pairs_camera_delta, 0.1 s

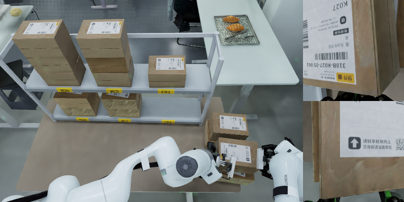R 483 268 899, -24 20 95, 13 -96 23, 54. L 295 251 932, 53 11 84, -11 99 -6, 0. Camera 1118, -6 -56 -82

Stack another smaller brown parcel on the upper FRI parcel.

R: position x=-24 y=-20 z=-12 rotation rx=-0.1 ry=-1.3 rz=+0.1 grip=+1 | L: position x=-9 y=-18 z=-18 rotation rx=+0.4 ry=+0.9 rz=-0.5 grip=+1
